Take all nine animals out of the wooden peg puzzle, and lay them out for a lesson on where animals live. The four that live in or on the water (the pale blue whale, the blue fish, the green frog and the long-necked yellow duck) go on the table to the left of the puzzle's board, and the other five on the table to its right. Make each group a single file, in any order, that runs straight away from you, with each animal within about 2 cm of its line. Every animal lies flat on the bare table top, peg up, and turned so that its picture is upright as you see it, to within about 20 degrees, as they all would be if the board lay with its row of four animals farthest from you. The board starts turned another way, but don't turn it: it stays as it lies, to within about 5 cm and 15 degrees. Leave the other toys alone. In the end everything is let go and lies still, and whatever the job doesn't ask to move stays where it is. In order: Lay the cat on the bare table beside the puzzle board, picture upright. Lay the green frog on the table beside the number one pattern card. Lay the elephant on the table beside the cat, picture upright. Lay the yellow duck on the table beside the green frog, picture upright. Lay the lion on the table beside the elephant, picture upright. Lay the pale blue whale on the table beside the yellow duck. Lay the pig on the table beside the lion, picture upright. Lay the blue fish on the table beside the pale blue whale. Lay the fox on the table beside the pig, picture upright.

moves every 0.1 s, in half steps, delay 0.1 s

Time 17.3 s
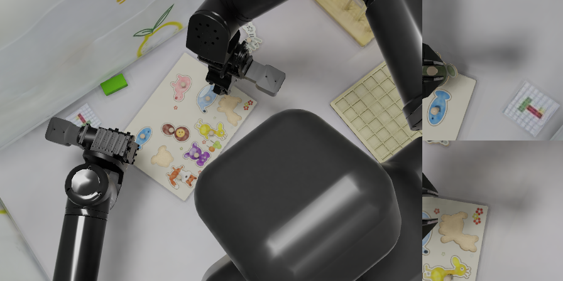C581 R514797329509599495452500412027e552673339 L455796288500600500527500596011e448721205

R480500457497506498500e503522495 L478502498500460500490
R484500454494506498500 L478502498500460500490
R484500459497506498500 L478502498500462500490e504502500
R482500458497506498500 L478504498500462500490e501500503
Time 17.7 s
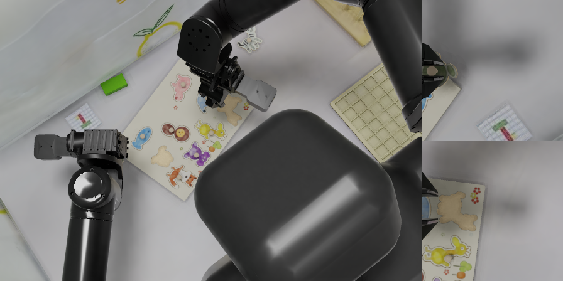C581 R511796322511599494448500414027e552676338 L450796288500600500498500600011e452723204

R482502458497504498500 L474502500500462500490
R482502458498504499500 L476504501500460500490
R482502458498506499500e501526491 L475506498500460500490
R483502456497506498500e504530490 L478508498500460500490
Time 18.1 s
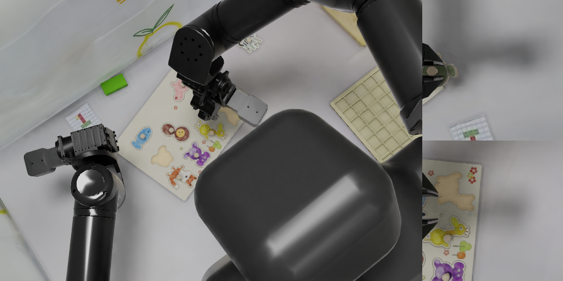C581 R508796314512599493445501416027e549678336 L445797288500600500470500595011e454724205

R484502454495508497500 L474508495500460500490e505502515
R482502458497506498500 L476508497498460499490e501500517
R481502459497506498500 L472508499499462502490
R483502460497506498500 L477508502499462502490
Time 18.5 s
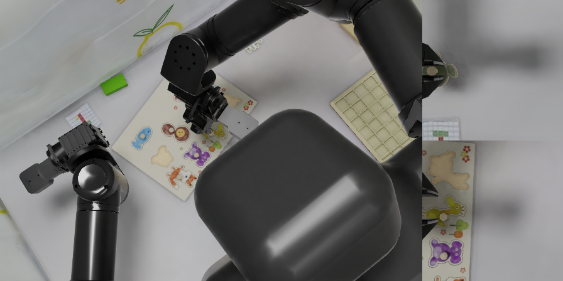C581 R504796306514598490441500419027e549683334 L441798288501600500444501583011e456725208

R483504460498506499500e501530487 L477512499499460502490
R484504459497506498500e504534486 L477512499500460500490
R484506459494506498500 L478514500502460501490e501498524
R485504464497506498500 L480514501501460503490e499496528
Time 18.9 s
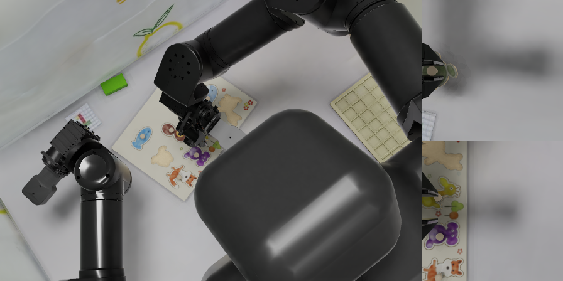C581 R501797299515598488438500421027e548687332 L437801288501600500422501563011e460727213

R491502477 L487506501499480502490
R493502481 L494506501500478500490
R490502482e506522490 L489508498499466502490
R494502484e510524492 L494506501500476500490e495494518
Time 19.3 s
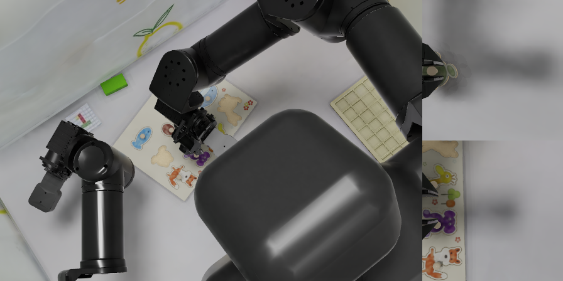C581 R499797295516598487437500423027e547689330 L435803287501600500411501545011e460726217

R496504483 L492504502500488500490e484492511
R495504485 L488504500500492504490
R494502484 L493508500501490503490
R494502484 L497508498500488500490
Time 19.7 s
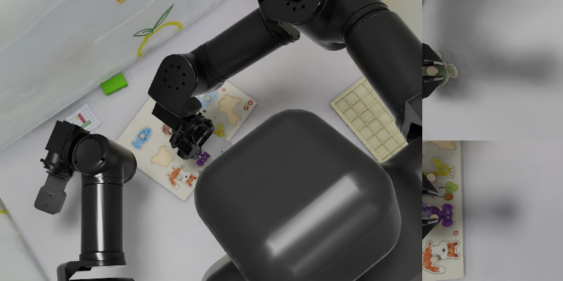C581 R498798292516598487436500423027e547692328 L434804288500600501407500536011e460726220

R493502486e505518492 L496508495497488501490e492494509
R494502484e506522490 L497508498499490502490e491494511
R497502486 L490502501
R499502494 L496500500
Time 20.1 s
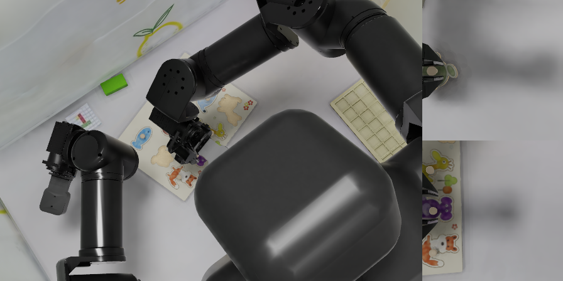C581 R497798290516598487436500423027e547695327 L434805288500600501404500529011e460725221

L497500498
hold
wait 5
R499516497 L500504500
R497534498 L499508502
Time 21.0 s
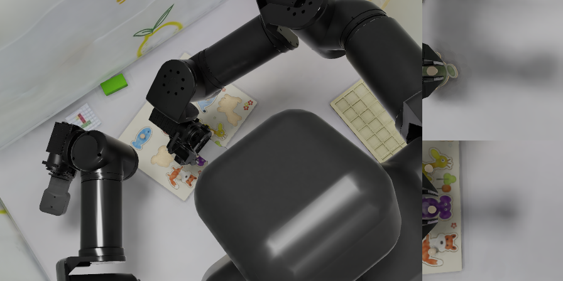C581 R497799290516598486436499423027e547696326 L433806288500600500404500529011e460725221

R499538497 L502508501
R501534498 L502506501
R503524499e504524483 L502506501
R503518499e509524487 L502506501
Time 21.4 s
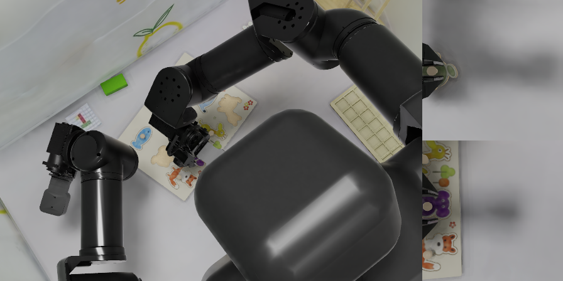C581 R496805290516598487437499423027e545698323 L433807287499600500404499528011e460725222

R502510497500502500472 L503502502499500497517
R501504498500500500472 L503500502499500497517e489496502
R500500500500500500483 L503500502501500498514
R500500500500500500489 L497496501501500503505
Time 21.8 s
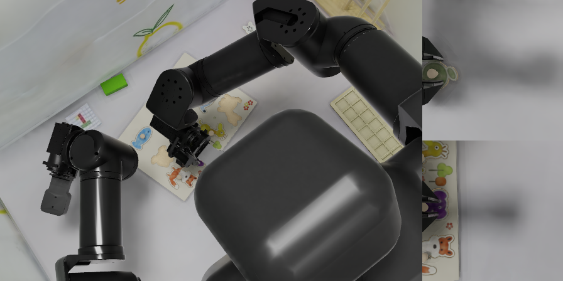C581 R496807289516598487437500423011e546701321 L433808287501600500404501528023e460725222

R500494500500500500489 L502494501
R500488500500500500489 L506492499
R499478502e519504507 L502480501
R498470503e524504511 L500470500
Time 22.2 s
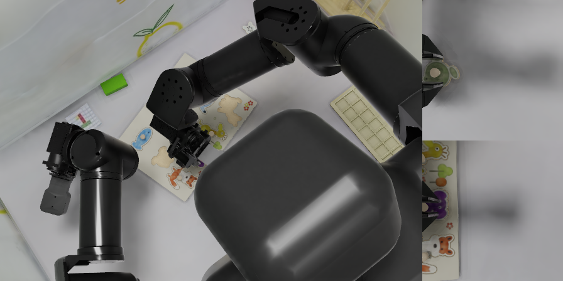C581 R497805289516598487437500422011e547701322 L433806288500600500404500528027e459725221

R499466497 L499464502
R499462497 L499462502
R498476503 L498476503
R497490505 L498492503
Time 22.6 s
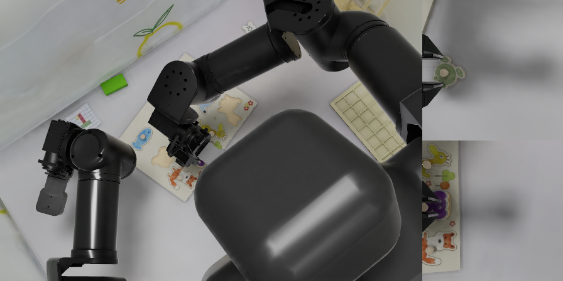C581 R497799289516598486437499422011e550701324 L433799288500600500404500528027e457724220

R500498504
R498498503
R498498503
R498498503
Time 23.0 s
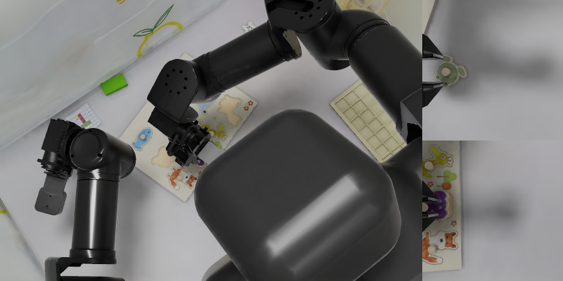C581 R497799289516598486437499422011e550700324 L433799288500600500404500528027e456724220

hold
hold
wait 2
R509500501500514500490 L509498501500514500500
R517498504500528500490 L515498502501526498500
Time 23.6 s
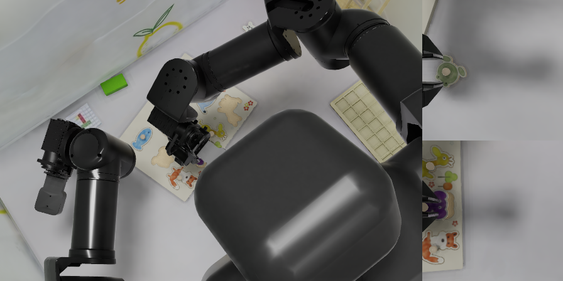C581 R496798289515598487435500424011e552700325 L433799288500600500405500530027e455723220

R531500501500534500490 L524498503498534499500
R535498497500536500490 L531498503498538499500
R538498496497538501490 L532496506500540500500
R537498495497538501490 L529496507500538500500
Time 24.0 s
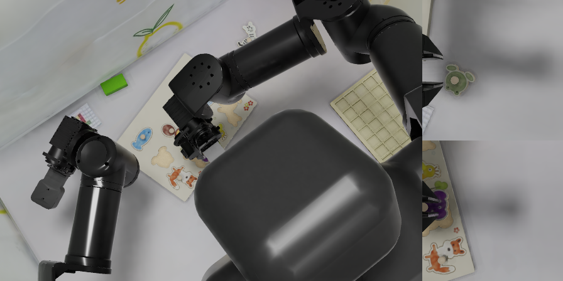C581 R501798291511598484418500443011e563702328 L438798289501600500415500552027e452723217

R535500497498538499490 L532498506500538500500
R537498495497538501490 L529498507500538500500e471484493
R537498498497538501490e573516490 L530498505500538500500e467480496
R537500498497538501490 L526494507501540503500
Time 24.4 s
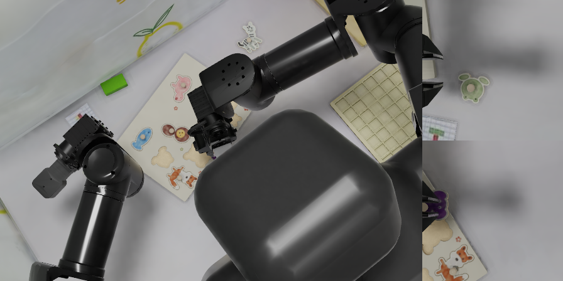C581 R508797292506598482405500469011e577704328 L444798290501600500432501573027e448721214

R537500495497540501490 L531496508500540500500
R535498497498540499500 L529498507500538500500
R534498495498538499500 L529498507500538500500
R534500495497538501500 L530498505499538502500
